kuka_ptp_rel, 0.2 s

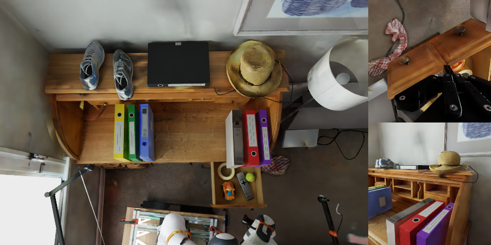R joints -98 27 14 -135 34 145 -98, 111 -432 193, 39 21 -90, 26 91 33, 0. Camera 261 -41 1794, 24 3 -97, 10 -99 0

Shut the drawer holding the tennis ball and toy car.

PTP_REL {A1 -0.05, A2 7.28, A3 0.36, A4 3.48, A5 0.64, A6 3.10, A7 -2.83}
GRIP(0.3)
